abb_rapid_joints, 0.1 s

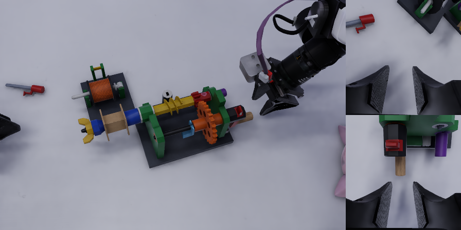R joints 3 121 96 -77 -38 -111, 365 -207 82, -19 61 -77, 94 33 2, 32. L joints 25 96 43 -10 62 32, 324 305 65, 57 -70 -42, -56 -71 43, 36. Camera 3 12 706, 47 -5 -88, -1 -100 5
T_ROB_R: MoveAbsJ [2.7,121.3,96.2,-77.0,-38.2,-110.7], vmax, fine, tool0;
T_ROB_R: g_MoveTo 32.3;
T_ROB_L: MoveAbsJ [25.1,96.1,43.0,-10.1,61.7,31.8], vmax, fine, tool0;
T_ROB_L: g_MoveTo 36.5;

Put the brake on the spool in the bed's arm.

T_ROB_L: MoveAbsJ [31.2,89.4,40.1,-17.3,56.6,25.8], vmax, fine, tool0;
T_ROB_L: g_MoveTo 37.0;
